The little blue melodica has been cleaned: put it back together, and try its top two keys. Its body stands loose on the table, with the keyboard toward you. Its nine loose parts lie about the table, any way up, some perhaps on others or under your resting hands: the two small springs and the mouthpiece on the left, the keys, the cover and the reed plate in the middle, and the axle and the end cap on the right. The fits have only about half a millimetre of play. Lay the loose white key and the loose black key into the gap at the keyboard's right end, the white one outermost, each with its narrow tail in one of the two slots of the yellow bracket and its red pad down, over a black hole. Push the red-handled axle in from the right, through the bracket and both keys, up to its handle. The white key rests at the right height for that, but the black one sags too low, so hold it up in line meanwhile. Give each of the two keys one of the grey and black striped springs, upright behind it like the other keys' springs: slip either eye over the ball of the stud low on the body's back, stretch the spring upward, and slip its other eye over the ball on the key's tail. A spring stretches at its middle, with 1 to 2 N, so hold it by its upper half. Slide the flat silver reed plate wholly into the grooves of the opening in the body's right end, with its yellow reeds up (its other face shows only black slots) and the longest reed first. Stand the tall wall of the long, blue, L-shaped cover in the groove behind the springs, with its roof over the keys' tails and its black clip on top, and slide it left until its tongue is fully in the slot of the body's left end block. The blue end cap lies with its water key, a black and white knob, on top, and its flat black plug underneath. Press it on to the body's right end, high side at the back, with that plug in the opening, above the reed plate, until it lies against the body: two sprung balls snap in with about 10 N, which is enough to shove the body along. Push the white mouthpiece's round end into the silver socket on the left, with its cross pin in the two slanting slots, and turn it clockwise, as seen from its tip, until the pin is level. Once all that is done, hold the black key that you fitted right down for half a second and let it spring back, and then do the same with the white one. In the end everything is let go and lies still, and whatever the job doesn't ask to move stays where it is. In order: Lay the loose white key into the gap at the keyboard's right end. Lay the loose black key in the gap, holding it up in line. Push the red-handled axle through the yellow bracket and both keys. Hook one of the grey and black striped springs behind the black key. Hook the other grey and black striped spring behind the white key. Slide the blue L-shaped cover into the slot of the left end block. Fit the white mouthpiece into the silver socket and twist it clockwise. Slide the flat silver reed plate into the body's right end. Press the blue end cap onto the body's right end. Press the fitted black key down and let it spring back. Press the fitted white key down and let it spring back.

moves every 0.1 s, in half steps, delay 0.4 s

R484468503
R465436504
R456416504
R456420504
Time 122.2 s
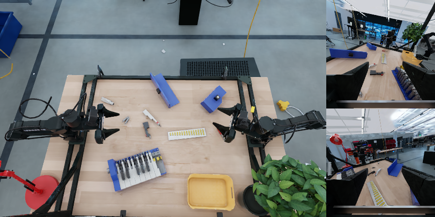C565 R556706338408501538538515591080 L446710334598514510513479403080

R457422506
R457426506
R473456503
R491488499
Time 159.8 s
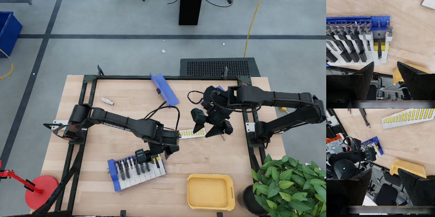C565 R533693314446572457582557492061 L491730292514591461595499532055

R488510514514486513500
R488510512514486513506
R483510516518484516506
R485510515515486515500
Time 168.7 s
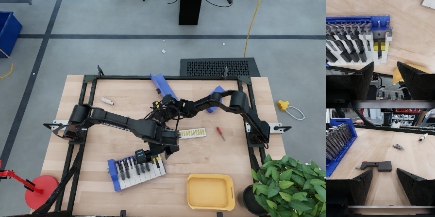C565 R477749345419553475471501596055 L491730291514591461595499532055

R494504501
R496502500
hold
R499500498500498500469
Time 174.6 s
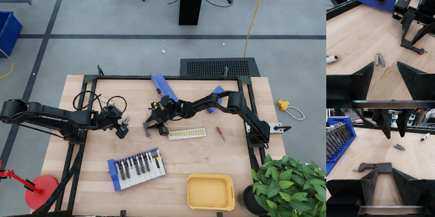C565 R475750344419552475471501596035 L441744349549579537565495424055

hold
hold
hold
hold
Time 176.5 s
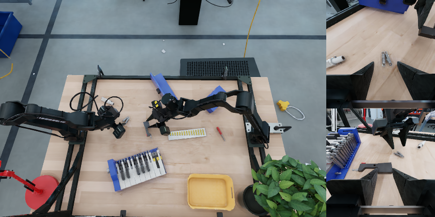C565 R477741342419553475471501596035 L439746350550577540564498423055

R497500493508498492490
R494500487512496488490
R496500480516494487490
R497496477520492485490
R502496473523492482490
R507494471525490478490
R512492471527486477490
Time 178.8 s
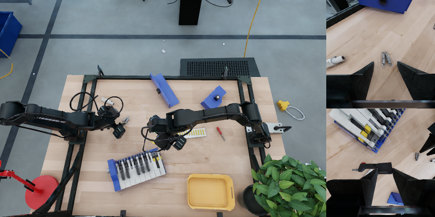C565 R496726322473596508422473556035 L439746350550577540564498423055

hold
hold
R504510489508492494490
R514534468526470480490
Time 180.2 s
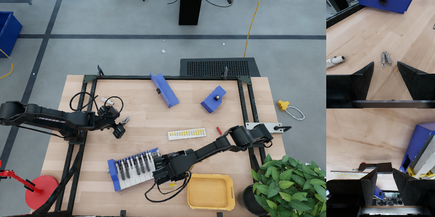C565 R507741304490585552402502478035 L439746350550577540564498423055

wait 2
R501504502
R500508500
R500510500
R499506498
R500506500
R500508500
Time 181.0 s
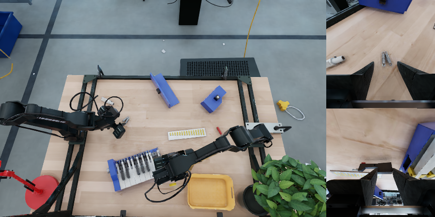C565 R507742304490585551402501478035 L439746350550577540564498423055

R500510500
R500508500
R500506500
R500508500501498497490
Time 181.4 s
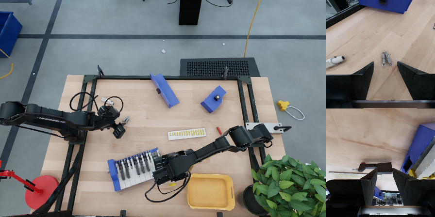C565 R507743304490585551402501478035 L439746350550577540564498423055

R498508501
R498506501
R501504502
R500500500
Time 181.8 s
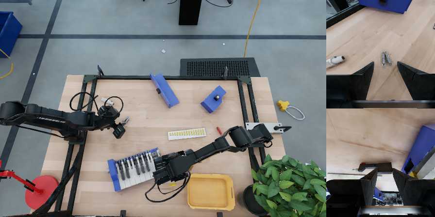C565 R507745304490585551402502478035 L439746350550577540564498423055

hold
hold
hold
hold
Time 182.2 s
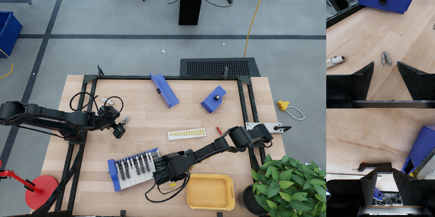C565 R506745304490585552403502478035 L439746350550577540564498423055

R501502502500500500514
R500502500500500500512
R500502500500500500509
hold
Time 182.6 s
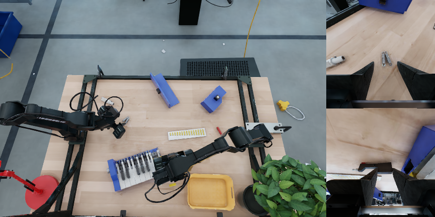C565 R506745304490585552403502478035 L439746350550577540564498423055

hold
hold
R501480497
R504462494
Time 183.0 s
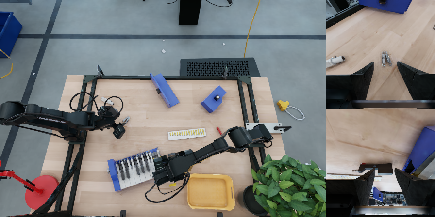C565 R506745304490585552403502478046 L439746350550577540564498423055

R502452490500500500509
R504452489500500500509
R502472495500500500506
R502492499
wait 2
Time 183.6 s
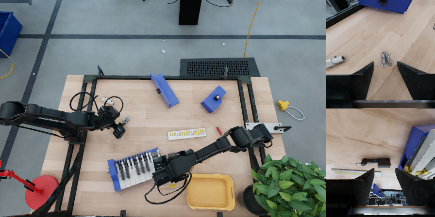C565 R507737303489585552403502477054 L439746350550577540564498423055

hold
hold
hold
hold
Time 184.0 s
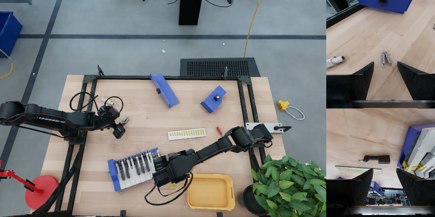C565 R507735302490585552403502477054 L439746350550577540564498423055

hold
R509480507
R521462513
R514472507
R505490502
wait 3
R503502507499500498500
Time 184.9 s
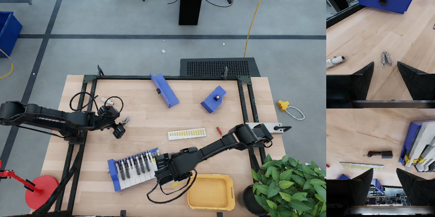C565 R509731304490585552403502478054 L439746350550577540564498423055

R512506528496500491500
R526514556491502480500
R543520580486502471500
R562526593479502466500
R579528599472502464500
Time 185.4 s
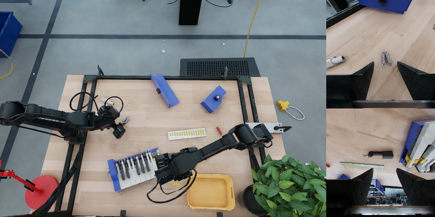C565 R510731306492586551403504478054 L439746350550577540564498423055

R596528598463502464500
R612528589455502467500
R621526574450504474500
R626524555445504482500
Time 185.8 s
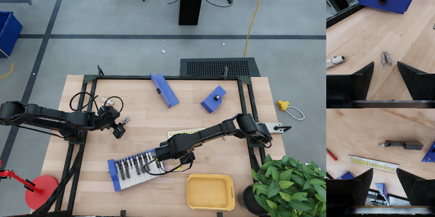C565 R521735324512592538405522478054 L439746350550577540564498423055

R625520533443506490500
R617516513444506500500
R607512496449508507500
R591508485453510512500
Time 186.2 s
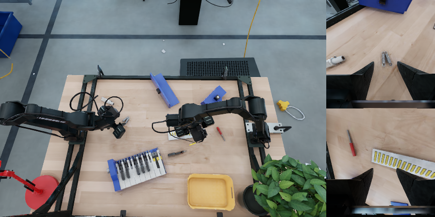C565 R544740340530595505409530471054 L439746350550577540564498423055

R574506479461510515500
R556504478468508516500
R537502480478506514500
R520500487487504510500
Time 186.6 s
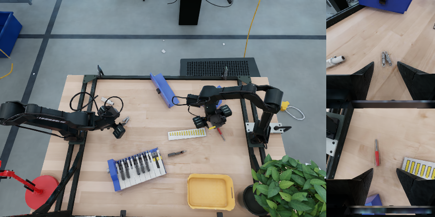C565 R566743342526591469407516468055 L439746350550577540564498423055

R507502495495502504500
hold
hold
hold
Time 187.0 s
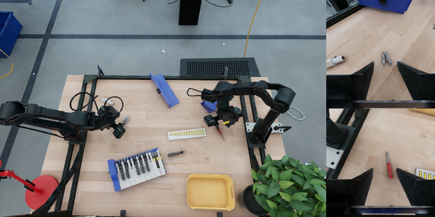C565 R575744338516587453404502471055 L439746350550577540564498423055

hold
L504498498501502502500
L509498492498508505500
L519496483493516509500
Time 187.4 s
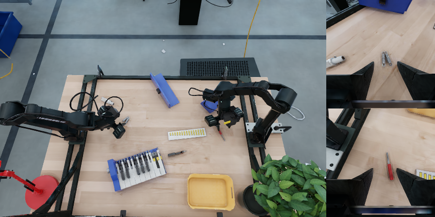C565 R575744338516587453404501471055 L439746350550577540564498423055

L529496477490524513500
L537494469487532514500
L543492464483540516500
L549488457480546515500
L553484456477550512500
